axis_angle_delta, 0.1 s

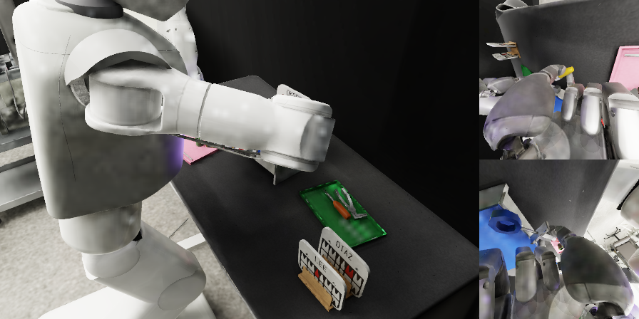R 365 -35 113, -9 8 -99, -78 -63 2, 16, tips -47 -81 194, -45 -104 194, -30 -74 98, -9 -79 96, 11 -86 85. L 282 64 108, -31 -49 -82, 66 51 -55, 9, tips -45 86 191, -46 105 194, -25 80 101, -5 81 94, 14 86 83. Camera -126 -782 819, 40 66 -63, 86 -52 0

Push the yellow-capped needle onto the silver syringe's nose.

right position: 0.0 0.0 0.0; gripper: 0.0; thumb: 0.0 0.0 0.0; ring: 0.0 0.0 0.0
left position: 0.1 -0.2 -0.1; rotation: 0.46 0.86 0.24 0.5; gripper: 0.0; thumb: 0.0 0.0 0.0; index: 0.0 0.0 0.0
